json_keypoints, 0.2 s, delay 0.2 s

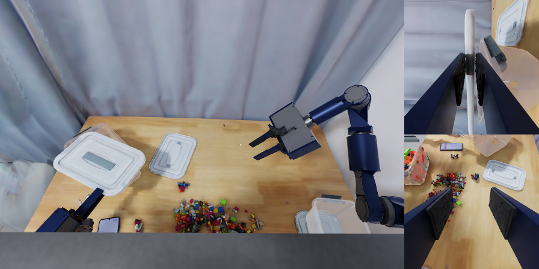R 479 -185 288, -10 70 -70, 99 14 0, 45. L 361 337 199, 91 -41 -3, -4 0 -100, 11. Base. Camera 119 2 823, 62 -1 -78, 0 -100 1
{"right": {"points": [490.8, -269.3, 372.3, 447.0, -189.3, 287.8, 511.1, -180.4, 287.8]}, "left": {"points": [251.6, 386.6, 203.3, 360.3, 337.2, 183.6, 361.4, 337.1, 214.9]}, "base": [0.0, 0.0, 0.000]}

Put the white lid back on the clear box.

{"right": {"points": [490.7, -269.2, 372.4, 446.9, -189.3, 287.8, 511.1, -180.4, 287.8]}, "left": {"points": [317.6, 472.1, 219.7, 407.5, 395.5, 196.1, 409.4, 394.2, 216.0]}, "base": [0.0, 0.1, 0.000]}
